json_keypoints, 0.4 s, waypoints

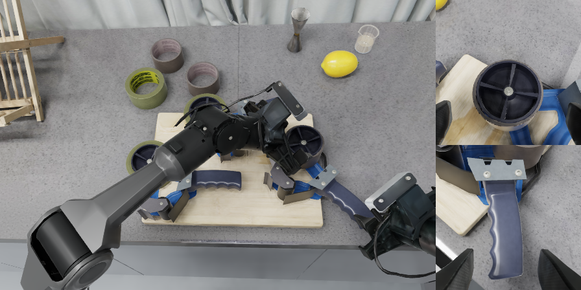R 190 -246 113, 52 31 -80, 60 -80 8, 51. L 334 -113 119, 33 -61 -72, -88 -48 1, 96. Camera -3 -19 722, 47 7 -88, 3 -100 -7
{"right": {"points": [128.3, -283.3, 208.3, 168.9, -217.4, 109.9, 211.7, -274.2, 115.4]}, "left": {"points": [295.0, -39.5, 205.8, 283.3, -141.0, 120.2, 385.1, -85.0, 118.6]}}

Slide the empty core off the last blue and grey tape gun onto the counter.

{"right": {"points": [175.4, -262.0, 178.3, 191.2, -202.8, 69.0, 234.7, -260.0, 67.9]}, "left": {"points": [310.9, -66.4, 157.0, 298.6, -168.0, 71.3, 400.9, -112.1, 69.8]}}
